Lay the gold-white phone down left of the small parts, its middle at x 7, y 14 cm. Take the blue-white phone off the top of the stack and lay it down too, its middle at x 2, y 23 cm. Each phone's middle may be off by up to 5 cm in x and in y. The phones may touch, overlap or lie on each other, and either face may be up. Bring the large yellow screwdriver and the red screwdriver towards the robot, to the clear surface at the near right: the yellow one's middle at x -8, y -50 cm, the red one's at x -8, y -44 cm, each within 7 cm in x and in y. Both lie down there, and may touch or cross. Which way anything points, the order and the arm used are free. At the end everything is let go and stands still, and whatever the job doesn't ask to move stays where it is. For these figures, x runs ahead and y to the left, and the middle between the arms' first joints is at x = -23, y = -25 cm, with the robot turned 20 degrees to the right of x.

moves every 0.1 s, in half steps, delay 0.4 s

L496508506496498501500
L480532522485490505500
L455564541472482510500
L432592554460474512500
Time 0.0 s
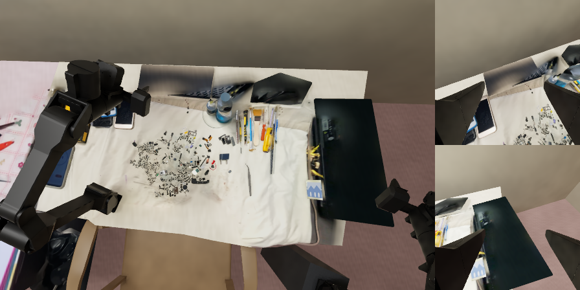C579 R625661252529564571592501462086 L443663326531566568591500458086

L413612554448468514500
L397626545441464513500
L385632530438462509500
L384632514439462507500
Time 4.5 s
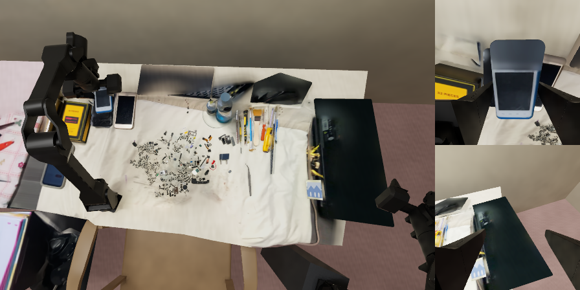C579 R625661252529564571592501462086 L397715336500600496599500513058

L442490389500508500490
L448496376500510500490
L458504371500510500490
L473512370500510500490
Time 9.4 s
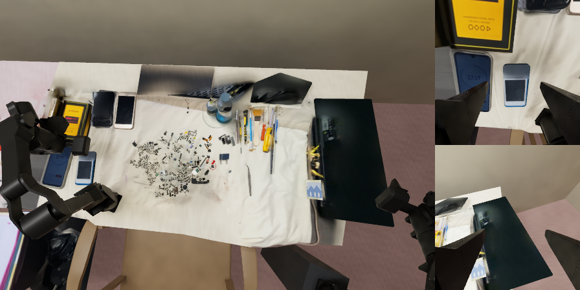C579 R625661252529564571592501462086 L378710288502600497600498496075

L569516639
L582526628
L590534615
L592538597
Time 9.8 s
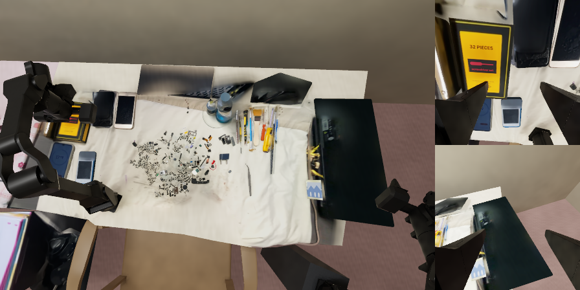C579 R625661252529564571592501462086 L382709314501600496600498495075

L589538577
L578534559
L559528541
L536516523
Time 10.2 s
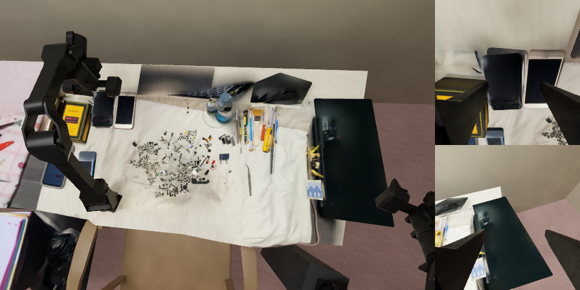C579 R625661252529564571592501462086 L399716339500600495600499495075

L513506508
hold
hold
hold
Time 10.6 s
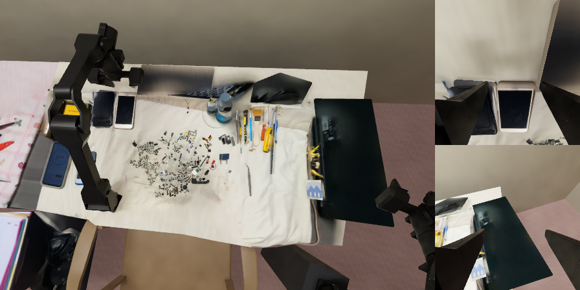C579 R625661252529564571592501462086 L413722350500600495600500495075

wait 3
L499506503500502500465
L501510504500502500465
L499512504500502500479
L499514503
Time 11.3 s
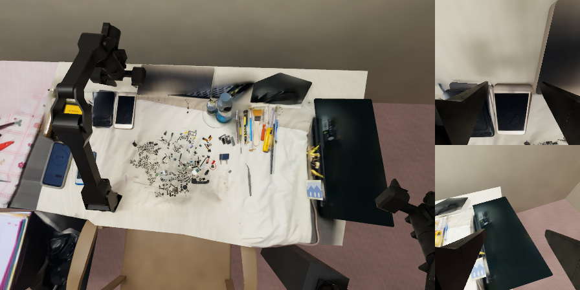C579 R625661252529564571592501462086 L414723350500600495600500495075

L498520501500500500505
L498526501
L500524500
L500516500
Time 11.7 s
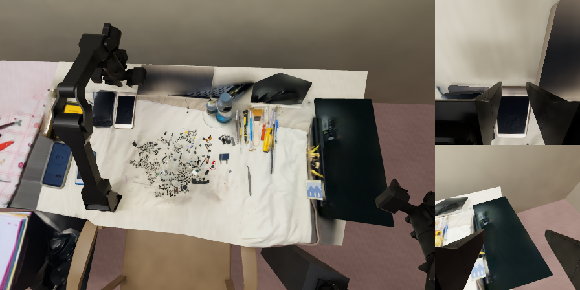C579 R625661252529564571592501462086 L414725351500600495600500494039

L500508500
L500506500
L500504487
L500502477
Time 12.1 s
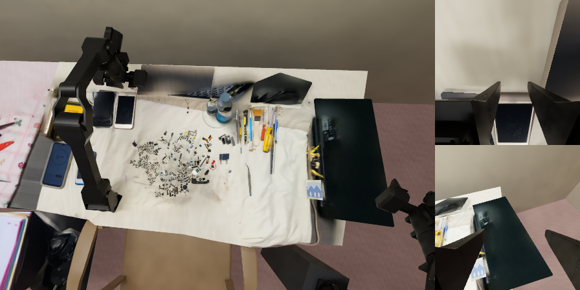C579 R625661252529564571592501462086 L413729351500600495600500494039

L499502479
L498502477
L500500475
L501500478
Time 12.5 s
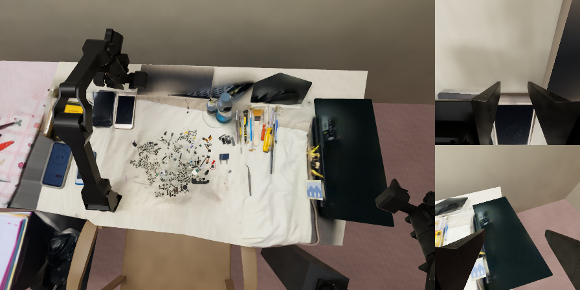C579 R625661252529564571592501462086 L413730349500600495600500494039

L503502478500504500500
L504502475
L503502480
L505500479500506500500
